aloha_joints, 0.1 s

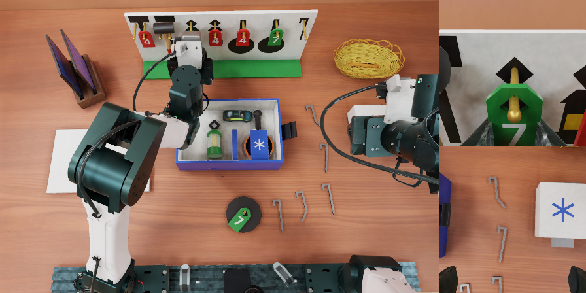R joints -3 65 62 -56 -2 -4, 279 -259 216, 50 2 -87, 3 -100 0, 81. L joints -23 127 60 62 -22 -1, 541 95 136, 100 -1 -7, -1 -100 0, 29. Camera 56 26 795, 32 1 -95, -1 -100 -1
[-0.403, 2.219, 1.048, 1.090, -0.380, -0.025, 0.30, -0.054, 1.140, 1.073, -0.983, -0.040, -0.078, 0.84]

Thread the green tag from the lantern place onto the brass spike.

[-0.418, 2.166, 0.984, 1.094, -0.396, -0.027, 0.00, -0.054, 1.140, 1.073, -0.983, -0.040, -0.078, 0.84]
